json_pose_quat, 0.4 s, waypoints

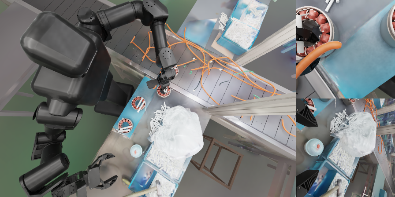R 267 -440 231, 77 31 -56, 38 -92 0, 94. L 427 102 44, -1 0 -100, -54 84 0, 29. Camera 371 -159 825, -4 18 -98, 98 21 0
{"right": {"position": [0.267, -0.440, 0.231], "rotation": [0.089, -0.866, -0.173, -0.461], "gripper": 0.094}, "left": {"position": [0.427, 0.102, 0.044], "rotation": [0.002, 0.283, -0.959, -0.001], "gripper": 0.029}}

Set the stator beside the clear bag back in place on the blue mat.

{"left": {"position": [0.360, 0.089, 0.041], "rotation": [-0.001, 0.284, -0.959, -0.001], "gripper": 0.000}}
